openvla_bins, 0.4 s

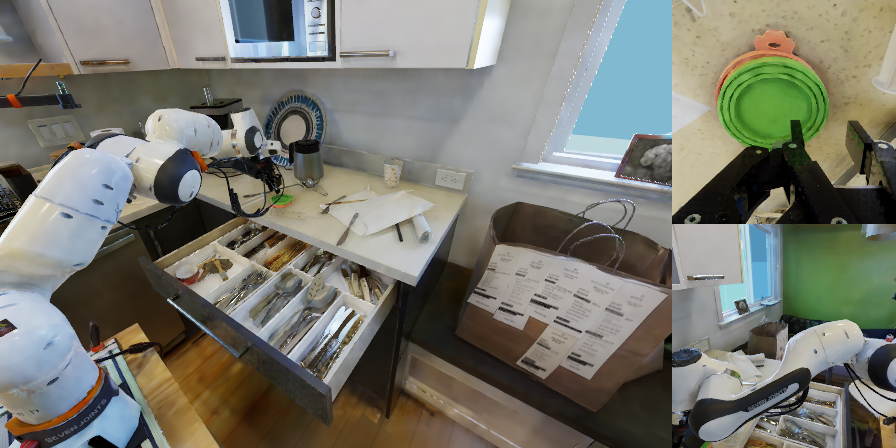R -263 -147 1162, 17 70 70, -77 -34 53, 37. Camera 535, -2 -85 -53

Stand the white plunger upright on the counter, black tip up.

84 131 108 162 148 106 146
